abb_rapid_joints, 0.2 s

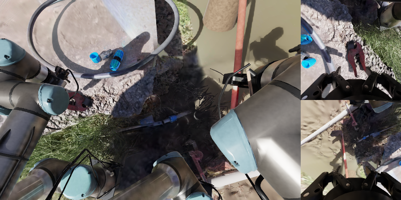R joints 44 -128 111 -96 -70 -41, 373 -286 613, 49 -2 -87, 3 100 -1, 88. L joints 92 -116 122 -103 -80 -72, 334 411 457, 13 18 -97, -96 27 -7, 88. Camera 100 -105 1033, 39 18 -90, 20 -97 -11
T_ROB_R: MoveAbsJ [43.7,-127.6,111.0,-96.0,-70.1,-40.6], vmax, fine, tool0;
T_ROB_R: g_MoveTo 87.6;
T_ROB_L: MoveAbsJ [91.7,-115.9,121.5,-103.5,-79.5,-72.5], vmax, fine, tool0;
T_ROB_L: g_MoveTo 87.6;

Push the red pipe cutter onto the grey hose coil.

T_ROB_L: MoveAbsJ [94.9,-114.2,123.1,-103.4,-78.8,-82.2], vmax, fine, tool0;
